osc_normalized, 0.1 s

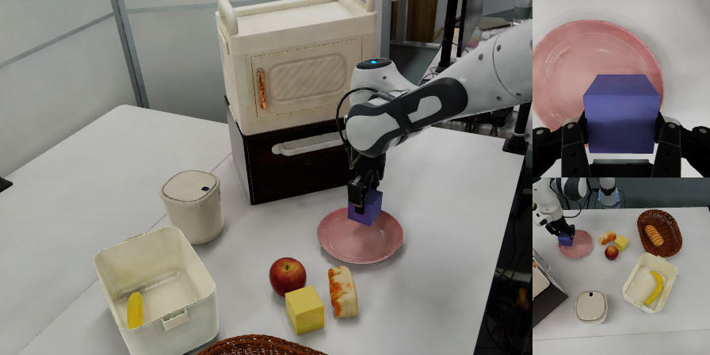R 542 -192 86, 2 1 -100, -4 -100 -1, 60. Camera 156 702 832, 49 -66 -56, -83 -55 -8

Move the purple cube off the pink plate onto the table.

[0.000, 0.000, 0.000, 0.000, 0.000, 0.000, 0.56]
